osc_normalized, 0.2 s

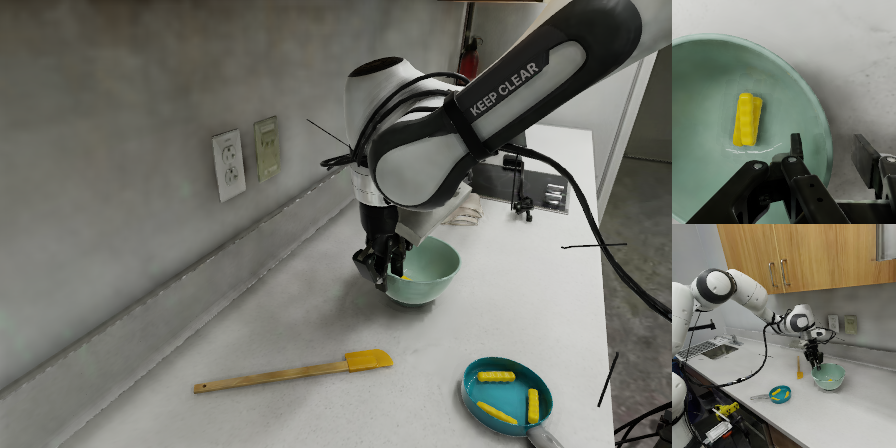R 652 52 80, -3 -19 -98, 5 98 -19, 41. Camera 367 553 482, 55 -69 -47, -78 -63 1

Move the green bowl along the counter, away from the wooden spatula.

[0.000, 0.000, -0.003, 0.003, 0.001, -0.008, 0.07]
